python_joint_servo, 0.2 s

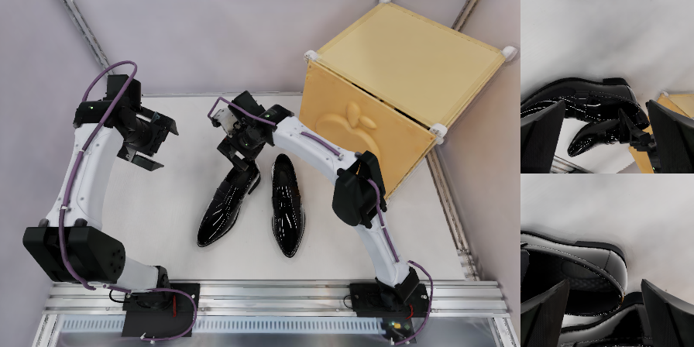R joints 44 132 125 -52 -8 -13, 379 88 115, 26 46 -85, 86 -50 -1, 74. L joints 1 86 90 -69 -3 -66, 336 285 229, 42 5 -91, 84 -40 37, 85. Camera -114 16 859, 51 3 -86, 1 -100 -3
right.servo_j([0.766, 2.312, 2.181, -0.904, -0.147, -0.226])
right.gripper.move(0.074)
left.servo_j([0.009, 1.509, 1.572, -1.201, -0.055, -1.150])
left.gripper.move(0.085)

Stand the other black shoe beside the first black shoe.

right.servo_j([0.741, 2.251, 2.057, -0.792, -0.157, -0.240])
right.gripper.move(0.075)
left.gripper.move(0.086)
